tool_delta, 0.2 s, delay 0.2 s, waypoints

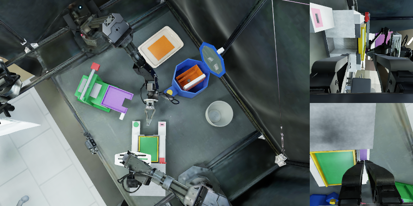R -80 1168 -61, -2 100 1, -100 -2 2, 0. L -15 1183 91, -1 9 -100, -1 -100 -9, 39. Camera 1283, 1 99 16, 100 -1 0

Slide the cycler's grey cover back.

R495500490501500500500 L498501506500499500501
